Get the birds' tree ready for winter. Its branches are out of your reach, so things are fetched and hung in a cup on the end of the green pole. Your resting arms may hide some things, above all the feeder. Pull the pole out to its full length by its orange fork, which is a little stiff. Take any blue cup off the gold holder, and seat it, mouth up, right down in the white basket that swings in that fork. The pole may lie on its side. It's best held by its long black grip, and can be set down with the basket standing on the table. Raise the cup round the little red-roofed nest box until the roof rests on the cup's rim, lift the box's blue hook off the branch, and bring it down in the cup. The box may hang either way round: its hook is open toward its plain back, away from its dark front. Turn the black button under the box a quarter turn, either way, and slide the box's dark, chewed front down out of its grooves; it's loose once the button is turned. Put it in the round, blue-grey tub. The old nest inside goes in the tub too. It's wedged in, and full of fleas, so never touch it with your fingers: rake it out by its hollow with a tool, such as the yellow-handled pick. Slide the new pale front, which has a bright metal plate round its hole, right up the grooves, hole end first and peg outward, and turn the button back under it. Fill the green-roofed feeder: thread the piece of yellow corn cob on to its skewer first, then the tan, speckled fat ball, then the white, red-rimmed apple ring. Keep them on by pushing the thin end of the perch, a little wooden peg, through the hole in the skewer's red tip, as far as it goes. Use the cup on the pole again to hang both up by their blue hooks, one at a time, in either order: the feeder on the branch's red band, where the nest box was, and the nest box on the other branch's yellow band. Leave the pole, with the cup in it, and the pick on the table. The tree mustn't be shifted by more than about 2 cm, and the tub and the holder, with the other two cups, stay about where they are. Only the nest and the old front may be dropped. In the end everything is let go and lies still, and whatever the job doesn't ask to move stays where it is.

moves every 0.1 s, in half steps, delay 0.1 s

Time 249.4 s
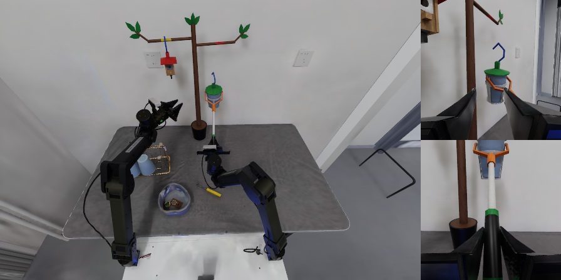C547 R506666404505490599600494494020 L462618425571475567568499427038

R496450540515518505490
R500462527511514506490
R503462516509508504490
R503462512507504505490
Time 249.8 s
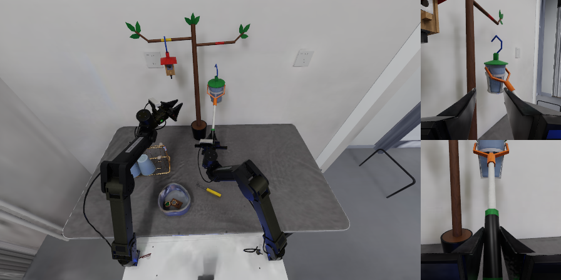C547 R505662411514485598599495485020 L462618425571475567568499427038

R500460510507502503490
R500462508507502505490
R499464506505500505490
R501464506505500505490
